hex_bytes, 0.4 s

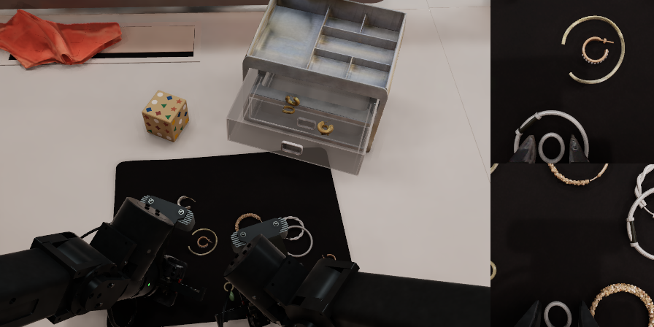R 30 698 256, -15 88 45, 94 -1 34, 22. L -125 698 285, 18 89 41, 92 0 -39, 24. Camera 713, 0 83 56, 100 1 0

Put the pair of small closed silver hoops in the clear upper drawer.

81F7F47F27FD809802DD381F8037EA7F78077E9DDA
